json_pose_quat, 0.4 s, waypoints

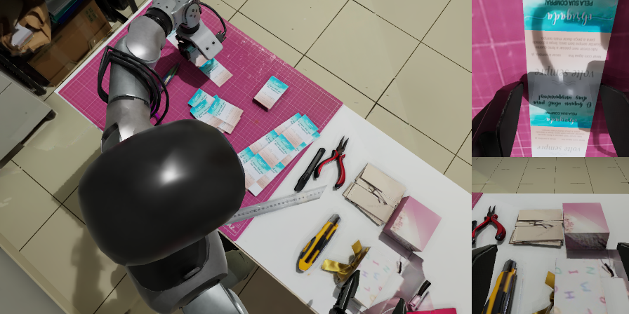R 242 -268 168, 86 42 -28, 42 -91 -7, 82. L 234 405 15, 1 -1 -100, -97 -24 0, 52. Camera 80 -55 748, 13 21 -97, 85 -52 0
{"right": {"position": [0.242, -0.268, 0.168], "rotation": [0.155, -0.786, -0.153, -0.579], "gripper": 0.082}, "left": {"position": [0.234, 0.405, 0.015], "rotation": [0.003, 0.786, -0.618, 0.006], "gripper": 0.052}}

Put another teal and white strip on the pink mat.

{"left": {"position": [0.232, 0.408, 0.015], "rotation": [0.004, 0.786, -0.618, -0.001], "gripper": 0.064}}
